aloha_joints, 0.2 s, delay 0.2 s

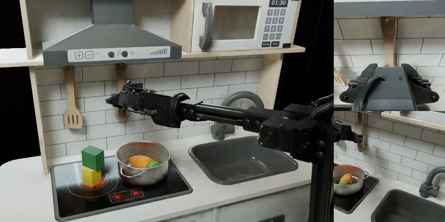R joints 24 9 1 -70 27 77, 454 122 158, 95 -5 -31, -6 -100 -3, 37. Camera -184 328 418, 83 -40 -39, -42 -90 4
[0.413, 0.151, 0.018, -1.216, 0.475, 1.344, 0.74]

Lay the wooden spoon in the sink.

[0.403, 0.169, -0.011, -1.187, 0.469, 1.306, 0.72]
